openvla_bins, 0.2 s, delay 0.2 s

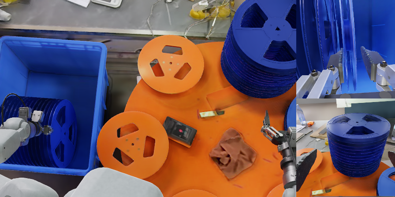R 412 40 1251, 4 -78 62, 100 6 1, 100. L -436 141 1800, 18 10 98, 98 2 -19, 25. Camera 1567, 0 -39 -92

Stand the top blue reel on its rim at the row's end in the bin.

128 128 128 128 128 128 255 127 127 113 128 128 128 61
